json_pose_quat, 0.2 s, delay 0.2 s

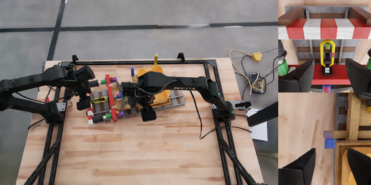R 1 -22 185, -3 13 -99, 98 20 0, 39. L 74 245 157, 5 -26 -97, 98 20 0, 39. Camera -315 -10 1017, 43 1 -90, -1 -100 -1
{"right": {"position": [0.001, -0.022, 0.185], "rotation": [0.051, -0.633, -0.772, -0.040], "gripper": 0.039}, "left": {"position": [0.074, 0.245, 0.157], "rotation": [0.102, 0.626, 0.769, -0.084], "gripper": 0.039}}

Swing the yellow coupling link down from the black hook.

{"done": true}
